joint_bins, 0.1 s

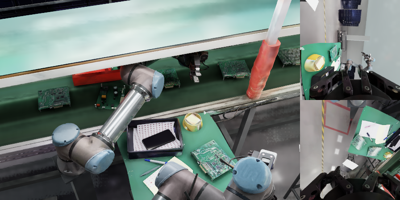R joints -71 -53 -112 -77 83 17, 368 -366 416, 48 3 -88, -1 100 2, 88. L joints -67 -168 -28 20 -49 84, 657 264 232, -44 -89 -5, 3 -7 100, 38. Camera -145 -543 1292, 37 56 -74, 84 -55 0

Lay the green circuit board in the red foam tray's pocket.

128 128 128 128 128 128 255 129 128 129 128 127 128 111
